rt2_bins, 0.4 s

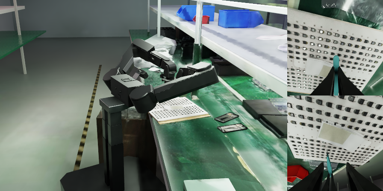R 472 -17 125, -3 33 -94, -100 -8 0, 40. L 478 93 103, 1 0 -100, 100 7 1, 6. Base. Camera -603 -1524 776, 45 83 -34, 88 -48 0

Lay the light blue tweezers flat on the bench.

0 128 128 128 128 128 128 153 126 117 127 129 128 129 255 128 128 128
